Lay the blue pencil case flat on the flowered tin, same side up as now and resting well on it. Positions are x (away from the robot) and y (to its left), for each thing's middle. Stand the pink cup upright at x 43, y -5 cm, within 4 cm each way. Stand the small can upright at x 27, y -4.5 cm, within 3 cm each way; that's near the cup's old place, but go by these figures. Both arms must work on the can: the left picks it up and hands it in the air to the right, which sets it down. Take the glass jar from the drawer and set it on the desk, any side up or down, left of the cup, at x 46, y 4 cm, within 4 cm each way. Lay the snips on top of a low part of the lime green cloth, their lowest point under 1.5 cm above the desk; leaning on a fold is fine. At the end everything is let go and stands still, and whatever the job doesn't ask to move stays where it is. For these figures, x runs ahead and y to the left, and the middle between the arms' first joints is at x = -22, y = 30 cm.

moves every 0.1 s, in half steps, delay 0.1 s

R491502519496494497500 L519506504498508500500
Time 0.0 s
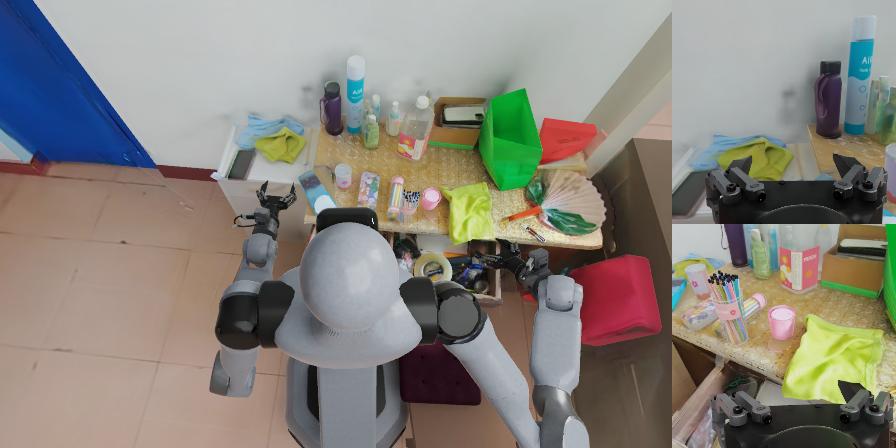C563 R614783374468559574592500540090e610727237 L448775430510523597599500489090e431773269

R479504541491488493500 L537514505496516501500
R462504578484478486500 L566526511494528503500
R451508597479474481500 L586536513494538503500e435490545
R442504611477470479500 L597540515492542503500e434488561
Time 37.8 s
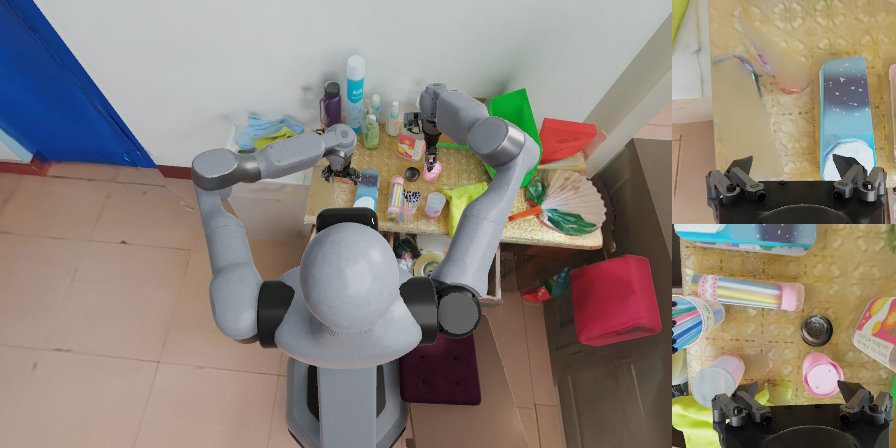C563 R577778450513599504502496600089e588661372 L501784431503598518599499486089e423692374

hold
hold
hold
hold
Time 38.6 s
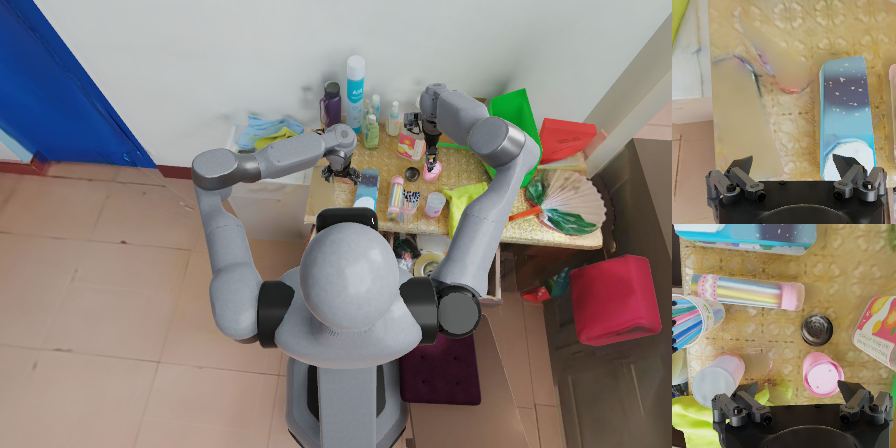C563 R578778450513599504502496600089e589661372 L501784431503598518599499486089e423692374

done
